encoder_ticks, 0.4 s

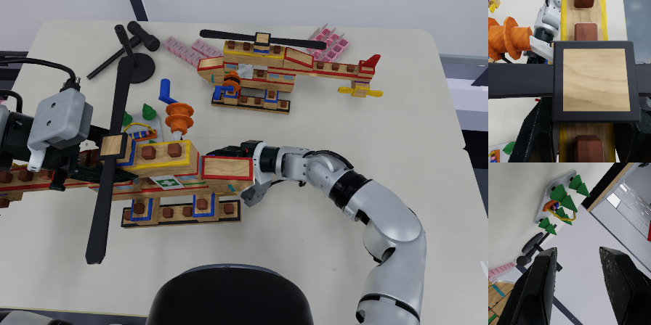R joints -73 -37 73 26 -67 -25 -21, 350 52 111, 27 89 -36, -55 45 70, 33. L joints -106 94 -63 5 -63 34 -92, 235 139 320, 3 -81 -59, -100 -3 -1, 31. Camera 63 -5 700, 42 1 -91, 1 -100 0
1219,1622,2873,2344,1286,1762,1809,33,844,3113,1330,2105,1333,2438,1003,31

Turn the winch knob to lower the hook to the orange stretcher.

1218,1624,2878,2349,1276,1762,1801,34,702,3076,1213,2224,1412,2526,1017,0
